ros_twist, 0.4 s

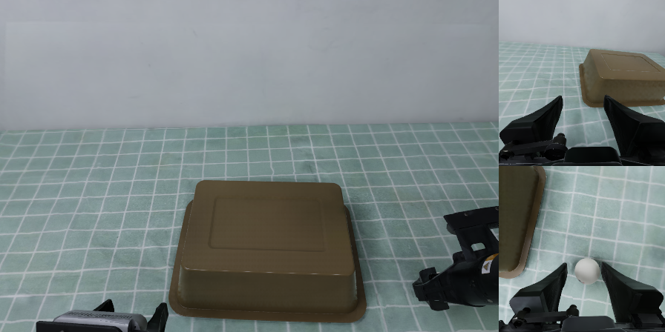R 245 -258 26, 35 7 -93, 20 -98 0, 55. L 181 175 96, 88 -17 -44, -13 -98 13, 69. Camera 10 21 547, 68 1 -73, 0 -100 -2

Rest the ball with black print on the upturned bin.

right_twist: {linear: {x: -0.002, y: -0.001, z: -0.002}, angular: {x: 0.00, y: 0.01, z: -0.02}}
right_gripper: {position: 0.044}
left_twist: {linear: {x: 0.000, y: 0.000, z: 0.000}, angular: {x: 0.00, y: 0.00, z: 0.00}}
left_gripper: {position: 0.070}
